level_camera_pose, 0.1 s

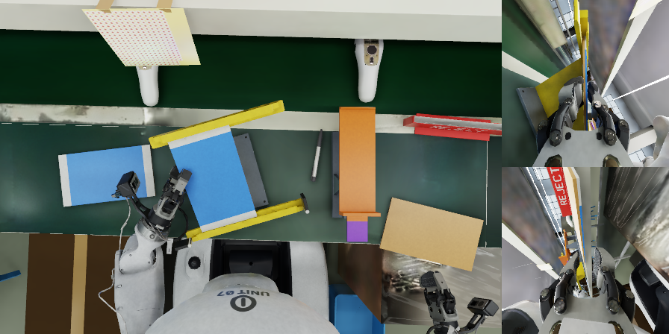R 479 957 -262, -11 24 97, -6 97 -24, 27. L -156 810 8, 51 -28 81, 11 -92 -38, 6. Camera 962, -1 100 3, 100 1 0
R620739184489524597494597476027 L461702252551472581511408462006

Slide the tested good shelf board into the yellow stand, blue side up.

L461703252552473581512408462000
